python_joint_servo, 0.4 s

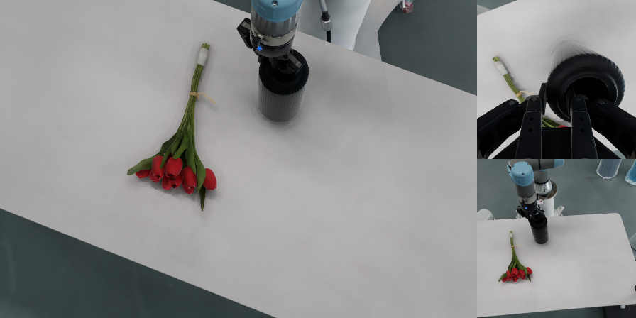R joints 130 -84 -116 -71 90 27, 406 169 195, 0 0 -100, -21 98 0, 27. Camera 744 501 1429, -14 -18 -97, -78 63 0
arm.servo_j([2.276, -1.467, -2.018, -1.241, 1.566, 0.466])
arm.gripper.move(0.027)

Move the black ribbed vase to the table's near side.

arm.servo_j([2.275, -1.477, -2.042, -1.204, 1.565, 0.465])
arm.gripper.move(0.000)
